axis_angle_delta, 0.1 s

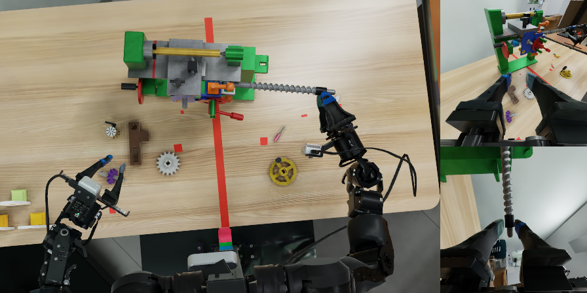R 372 -242 201, 91 39 11, -9 -7 99, 19. L 264 217 225, 78 -57 -26, -59 -81 0, 28. Camera 175 0 1470, 8 -1 -100, -9 -100 0

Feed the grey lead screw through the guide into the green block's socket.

right position: -0.3 0.2 -1.0; rotation: -0.27 0.95 0.14 2.1; gripper: 0.0
left rotation: 0.89 0.29 -0.35 0.1; gripper: 2.8
